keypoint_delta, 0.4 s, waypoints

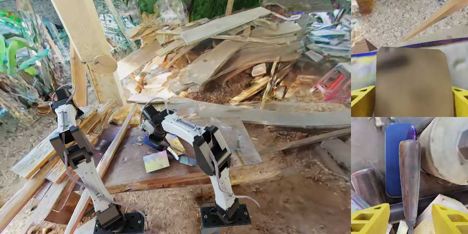R -98 724 475, -17 95 27, 47 -16 87, 42. L -601 697 583, -53 79 31, 50 0 87, 69. Camera 826, -1 76 65, 100 1 0

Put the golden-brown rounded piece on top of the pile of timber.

R499501501503500503498501496 L501497500475500461518500532
